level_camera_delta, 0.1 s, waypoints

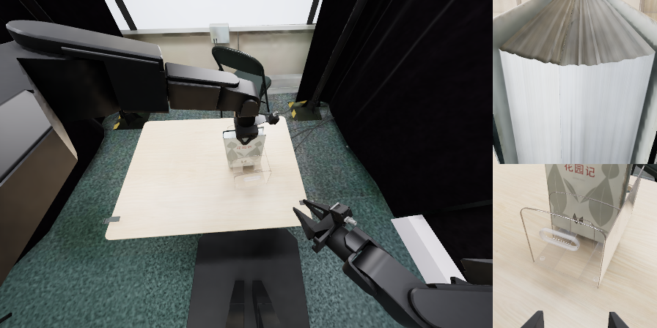R 154 398 87, -51 41 76, 83 1 56, 35. L -2 422 338, -5 100 2, 15 2 -99, 38. Base. Camera 621, 1 88 48, 100 -1 0

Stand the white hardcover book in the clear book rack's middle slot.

R499500500499500501499 L500502498500500500462 B500500501
